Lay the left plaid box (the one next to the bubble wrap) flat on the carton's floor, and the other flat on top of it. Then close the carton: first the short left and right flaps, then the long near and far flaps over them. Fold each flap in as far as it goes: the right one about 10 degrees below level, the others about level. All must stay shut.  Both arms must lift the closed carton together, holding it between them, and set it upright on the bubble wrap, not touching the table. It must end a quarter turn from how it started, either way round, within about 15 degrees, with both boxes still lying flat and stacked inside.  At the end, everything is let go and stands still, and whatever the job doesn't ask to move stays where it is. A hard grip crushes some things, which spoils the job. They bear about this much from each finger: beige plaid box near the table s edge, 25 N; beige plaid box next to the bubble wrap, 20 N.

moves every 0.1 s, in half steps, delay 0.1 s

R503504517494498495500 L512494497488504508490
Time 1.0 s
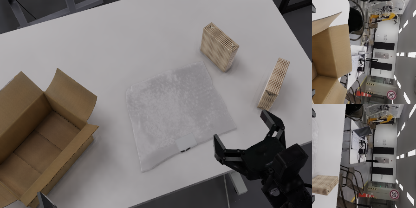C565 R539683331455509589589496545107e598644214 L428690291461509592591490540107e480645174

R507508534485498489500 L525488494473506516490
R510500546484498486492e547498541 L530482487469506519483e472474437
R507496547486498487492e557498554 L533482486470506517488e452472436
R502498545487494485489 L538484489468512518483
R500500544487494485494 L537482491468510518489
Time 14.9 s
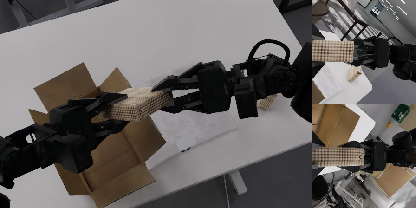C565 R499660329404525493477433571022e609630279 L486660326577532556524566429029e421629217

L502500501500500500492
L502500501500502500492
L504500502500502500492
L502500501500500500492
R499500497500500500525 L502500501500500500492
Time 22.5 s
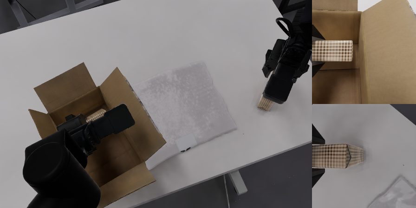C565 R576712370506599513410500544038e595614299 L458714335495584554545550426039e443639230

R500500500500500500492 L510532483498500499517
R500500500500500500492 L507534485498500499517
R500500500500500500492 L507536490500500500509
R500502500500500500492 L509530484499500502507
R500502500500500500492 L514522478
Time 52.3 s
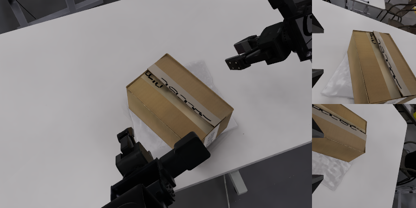C565 R543691371427567510543534584060e608616292 L489691318489570571554564445059e451646219

R492492503 L499496502
R493494501
R496496500
hold
hold
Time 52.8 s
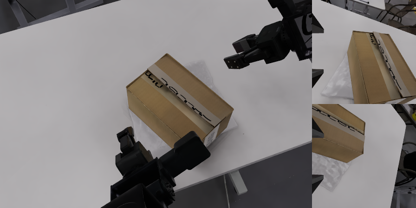C565 R542690371426567510542534584060e608616292 L489690318489570571554564446059e451646219

hold
hold
hold
hold
hold
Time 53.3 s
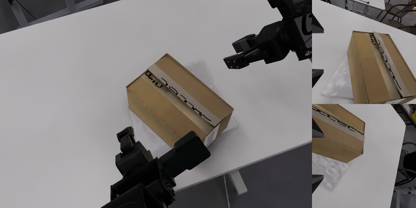C565 R542690371426566510542534584060e608616292 L489690318489570571554564446059e451646219

hold
hold
hold
hold
hold
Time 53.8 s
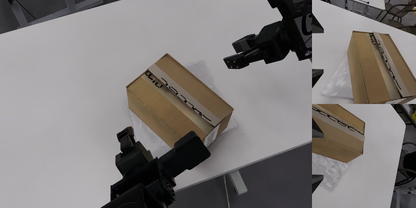C565 R542690371426566510542534584060e608616292 L489690318489570571554564446059e451646219

hold
hold
hold
hold
hold
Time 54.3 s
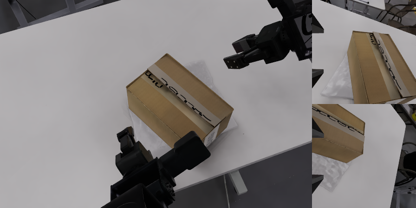C565 R542690371426566511542534584060e608616292 L489690318489570571554564446059e451646219

done
